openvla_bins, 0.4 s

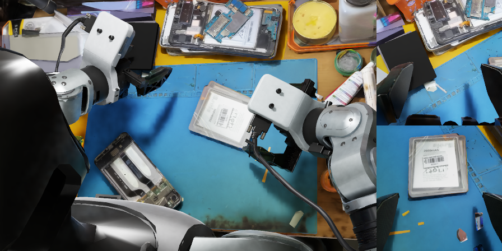R 104 -5 725, -51 -8 86, 47 -86 20, 82. L -60 -95 760, 59 -38 71, 78 50 -38, 70. Camera 729, -26 -29 -92

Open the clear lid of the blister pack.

128 128 128 128 128 128 255 135 135 124 135 137 147 217
